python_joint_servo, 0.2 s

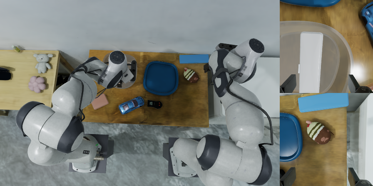R joints -17 -12 -1 -137 9 122 -22, 438 -413 253, 0 14 -99, -3 -99 -14, 88. L joints -4 3 -21 -143 7 145 59, 425 108 121, 1 4 -100, -100 0 -1, 88. Camera 69 -19 1358, 21 0 -98, 4 -100 0
right.servo_j([-0.298, -0.213, -0.014, -2.398, 0.153, 2.125, -0.375])
right.gripper.move(0.088)
left.servo_j([-0.063, 0.054, -0.373, -2.504, 0.125, 2.535, 1.029])
left.gripper.move(0.088)

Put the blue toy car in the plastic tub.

left.servo_j([-0.115, 0.005, -0.417, -2.554, 0.094, 2.504, 0.838])
